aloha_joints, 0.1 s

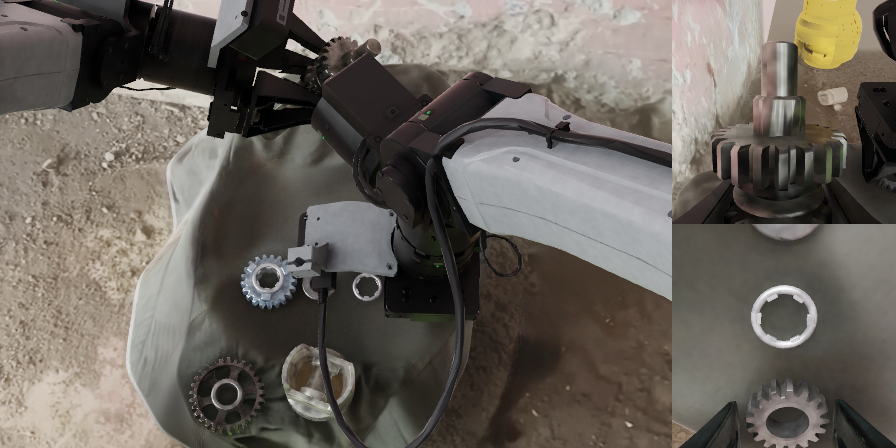R joints 43 115 76 -50 0 -47, 265 -65 14, 1 0 -100, 100 0 1, 45. L joints -19 124 76 1 71 43, 390 11 109, -9 -97 -24, -100 8 3, 39. Camera 25 -15 702, 39 3 -92, 4 -100 -2
[-0.326, 2.159, 1.326, 0.024, 1.240, 0.752, 0.39, 0.745, 2.000, 1.319, -0.879, 0.007, -0.825, 0.46]

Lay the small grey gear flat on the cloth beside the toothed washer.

[-0.326, 2.159, 1.326, 0.024, 1.240, 0.752, 0.00, 0.756, 1.904, 1.338, -0.961, 0.044, -0.816, 0.45]
